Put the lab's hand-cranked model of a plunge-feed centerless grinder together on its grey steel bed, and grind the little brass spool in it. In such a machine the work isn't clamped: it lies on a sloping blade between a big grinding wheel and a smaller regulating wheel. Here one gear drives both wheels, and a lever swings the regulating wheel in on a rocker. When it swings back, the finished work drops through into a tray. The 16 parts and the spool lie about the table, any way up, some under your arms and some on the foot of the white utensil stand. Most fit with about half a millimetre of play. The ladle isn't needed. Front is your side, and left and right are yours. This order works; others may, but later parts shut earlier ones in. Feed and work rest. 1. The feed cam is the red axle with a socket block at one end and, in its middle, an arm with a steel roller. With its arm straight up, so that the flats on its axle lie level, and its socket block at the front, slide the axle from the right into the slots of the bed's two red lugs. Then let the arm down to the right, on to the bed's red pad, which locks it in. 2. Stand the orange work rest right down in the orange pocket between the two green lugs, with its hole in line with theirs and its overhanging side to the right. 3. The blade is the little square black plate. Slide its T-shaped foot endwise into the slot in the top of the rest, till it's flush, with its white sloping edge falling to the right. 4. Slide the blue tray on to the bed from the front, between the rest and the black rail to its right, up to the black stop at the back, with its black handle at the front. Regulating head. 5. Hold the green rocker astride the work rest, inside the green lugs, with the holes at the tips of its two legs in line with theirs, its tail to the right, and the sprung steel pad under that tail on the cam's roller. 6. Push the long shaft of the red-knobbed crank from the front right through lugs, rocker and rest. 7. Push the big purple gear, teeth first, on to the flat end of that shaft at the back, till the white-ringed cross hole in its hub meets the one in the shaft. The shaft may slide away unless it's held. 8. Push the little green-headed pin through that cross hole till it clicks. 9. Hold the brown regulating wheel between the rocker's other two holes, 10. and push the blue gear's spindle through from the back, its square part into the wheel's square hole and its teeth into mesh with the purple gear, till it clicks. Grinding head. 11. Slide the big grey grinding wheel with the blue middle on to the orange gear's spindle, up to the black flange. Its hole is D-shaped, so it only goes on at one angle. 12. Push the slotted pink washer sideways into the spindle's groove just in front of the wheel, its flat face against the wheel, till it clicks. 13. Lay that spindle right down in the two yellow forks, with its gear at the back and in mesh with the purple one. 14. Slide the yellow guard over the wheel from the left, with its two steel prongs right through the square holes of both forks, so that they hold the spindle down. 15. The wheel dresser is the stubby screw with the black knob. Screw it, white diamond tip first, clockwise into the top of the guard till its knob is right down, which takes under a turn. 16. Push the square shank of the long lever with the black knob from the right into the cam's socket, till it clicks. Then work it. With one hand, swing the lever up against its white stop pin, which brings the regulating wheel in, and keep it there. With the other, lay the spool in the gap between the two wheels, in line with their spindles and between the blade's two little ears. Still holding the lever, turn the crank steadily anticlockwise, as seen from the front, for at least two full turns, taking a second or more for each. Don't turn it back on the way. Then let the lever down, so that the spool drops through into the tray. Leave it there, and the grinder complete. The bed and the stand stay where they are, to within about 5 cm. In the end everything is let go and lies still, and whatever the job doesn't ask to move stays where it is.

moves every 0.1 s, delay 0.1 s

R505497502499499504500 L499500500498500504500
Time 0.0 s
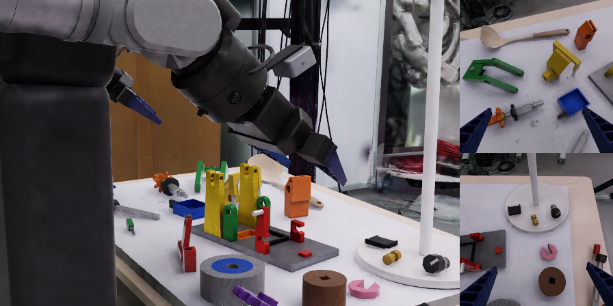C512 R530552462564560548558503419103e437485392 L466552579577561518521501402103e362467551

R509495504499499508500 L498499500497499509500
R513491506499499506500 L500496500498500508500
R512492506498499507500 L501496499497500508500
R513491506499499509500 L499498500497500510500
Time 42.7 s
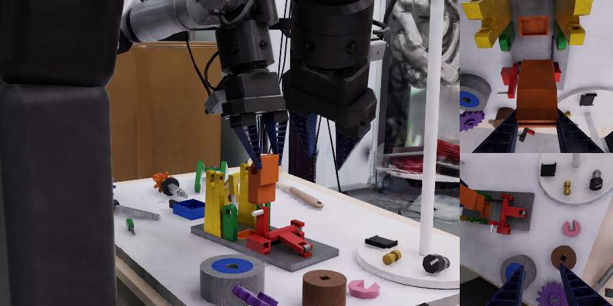C512 R532548462509584553577529442042e517447375 L516563514516596479576501565040e446502562

L492510507
L491509505
L493509506
L493508505500499500490
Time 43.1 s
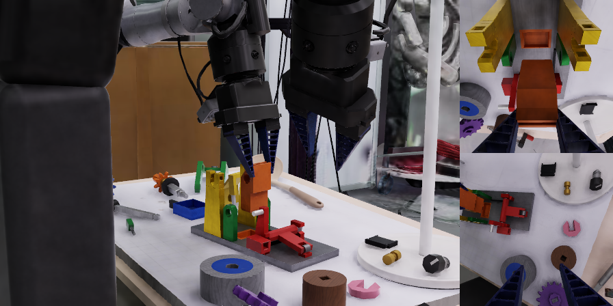C512 R532548462509584553577529442042e517447375 L513566516517596479575501566040e443503563

L495507505
L496507503
L497507503
L497508503
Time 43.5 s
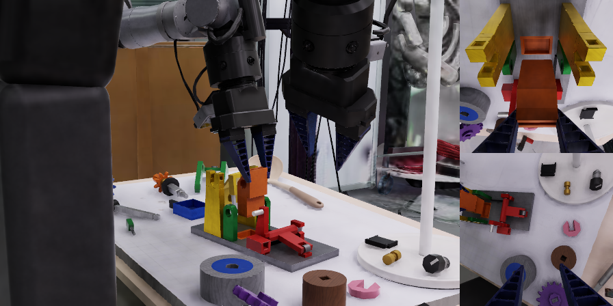C512 R532548462509584553577529442042e517447375 L512569517518596479575501566040e440503564

L497507503
L497507502
L497507502
L498506502
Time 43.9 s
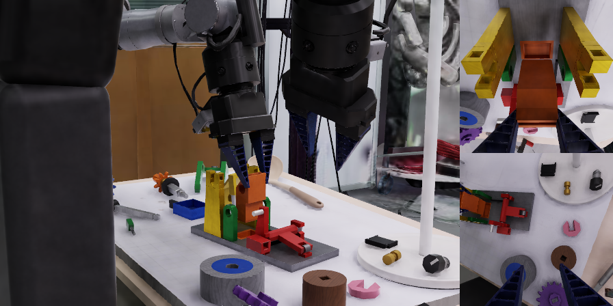C512 R532548462509584553577529442042e517447375 L512571517518596479575501566040e439504563

L498506502
L498506502
L497506502
L498505502
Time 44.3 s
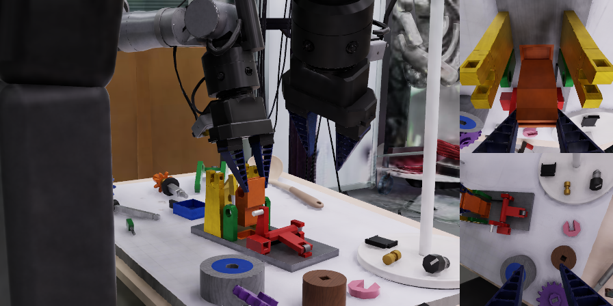C512 R532548462509584553577529442042e517447375 L511573518517596479575501566040e439504563

L497506502
L498506502
L497506502
L498505502
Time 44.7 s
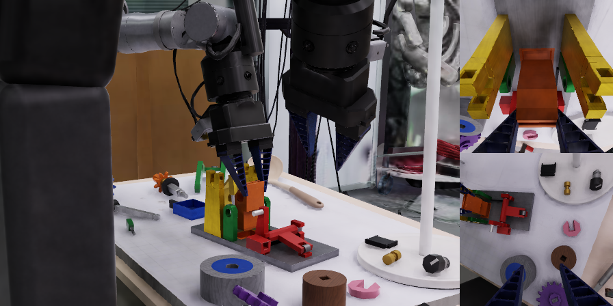C512 R532548462509584553577529442042e517447375 L511575518517596479575501566040e438504563

L498504501
L498502501
L498501501
hold
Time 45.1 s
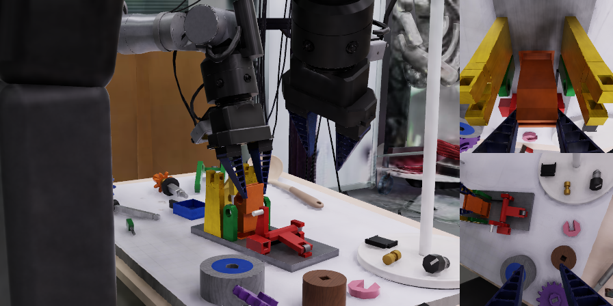C512 R532548462509584553577529442042e517447375 L511576518517596480575501566040e438504563

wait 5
L500501500
hold
L500503500
L500504500
L499504500
L500504499
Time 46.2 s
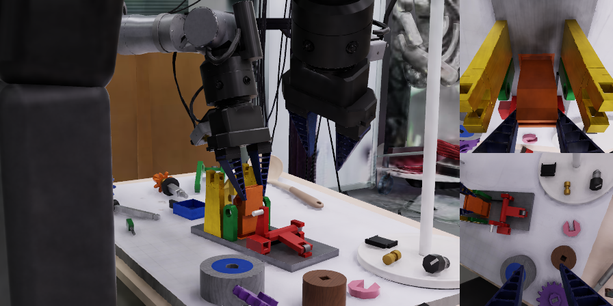C512 R532548462509584553577529442042e517447375 L511577519517596480575501566040e438504563

L500504499
L500503499
L500503499
L500503499
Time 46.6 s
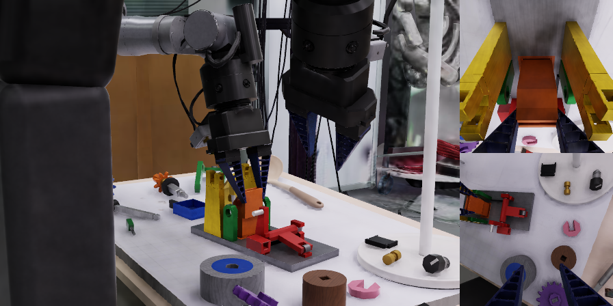C512 R532548462509584553577529442042e517447375 L511578519517596480575501566040e438505563

L500504499
L500505499
L500504499
L500504499
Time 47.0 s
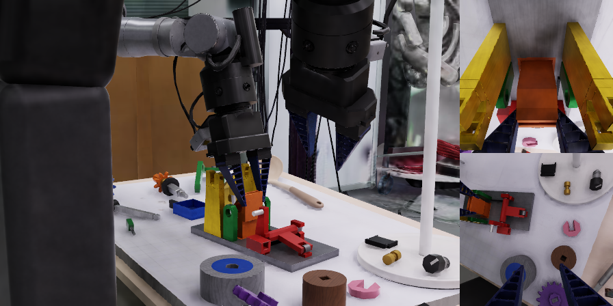C512 R532548462509584553577529442042e517447375 L511580519517596480575501566040e438505562

L500505499
L500503500
hold
hold
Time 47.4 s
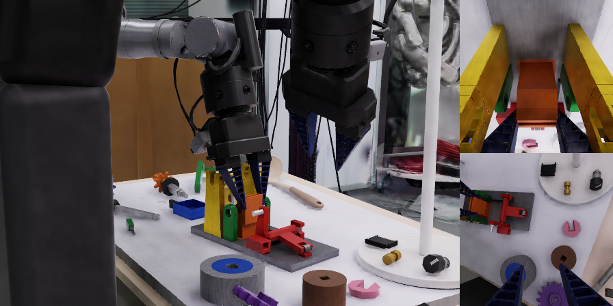C512 R532548462509584553577529442042e517447375 L511580519517596480575501566040e437505562

hold
L500501500500500500514
L500501499500500500507
L500501500500500500506
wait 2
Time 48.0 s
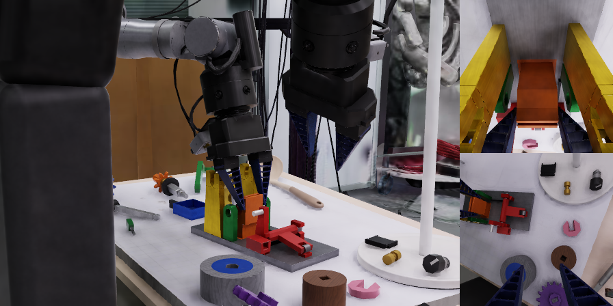C512 R532548462509584553577529442042e517447375 L511581519517596479575501566046e437505562

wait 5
R497501504499500500515 L499494501
R494501508498501499515 L498488503500499500500
R493499514500501499509 L498484503500498500500
R492499514500501499500 L497485502
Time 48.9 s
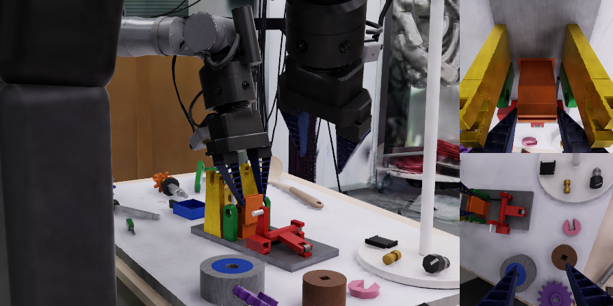C512 R531549464510585551576527441057e516451375 L510577519517596480574501567046e437504563

R493499512 L497485502499499501500
R494498511 L498488502
R500502510500500499500 L501488502499499500500
R504506512499501498500 L501485501498498501500
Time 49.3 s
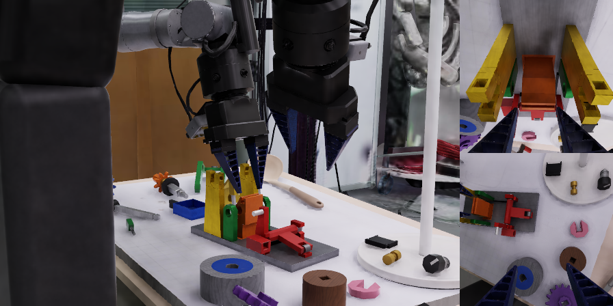C512 R529549468511585551576525440057e516457376 L509573520517596479573502568046e436504565

R505508513 L501484501498497501500
R505508513499501499500 L501484501499497501500
R506508511 L500484500499497501500
R506508512499501499500 L501483500498497501500
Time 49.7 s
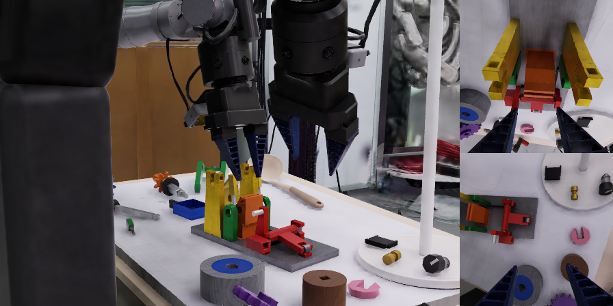C512 R530552472514586549576523439057e517466379 L509568520515596478570505571046e437503566

R506508511 L501484501498497501500
R504506510499501499500 L501487501
R505507509 L501487500499498501500
R505508511499501499500 L500485500499497502500
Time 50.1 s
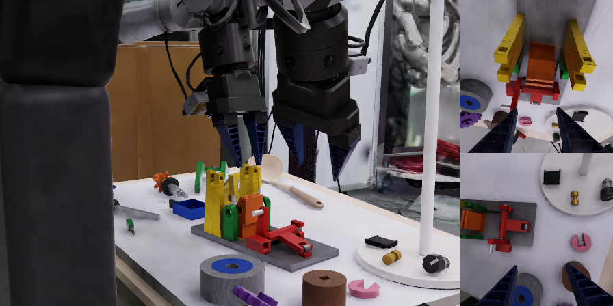C512 R532555477516587547575521437057e518473383 L509562520514596476566509574046e438502567

R507508511 L501483500499497501500
R506508512499501498500 L501483499498497501500
R507509511 L501484499498497501500
R505509512499501499500 L502484500499497501500
